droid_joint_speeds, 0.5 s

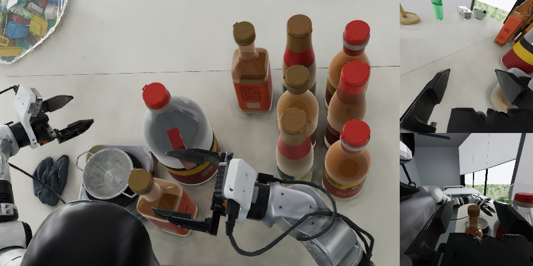R joints -18 -42 -9 -51 78 38 33, 165 -3 270, 7 97 21, 100 -7 -1, 72. L joints -29 53 10 33 -24 24 -71, 351 262 84, 65 -65 -41, -63 -75 19, 82. Camera 8 -181 840, 37 23 -90, 13 -97 -19

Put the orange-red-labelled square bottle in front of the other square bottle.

[0.13, 0.31, 0.37, -0.06, -0.56, -0.12, -0.01, 0.12, 0.00, 0.00, 0.00, 0.00, 0.00, 0.00, 0.00, 0.00]
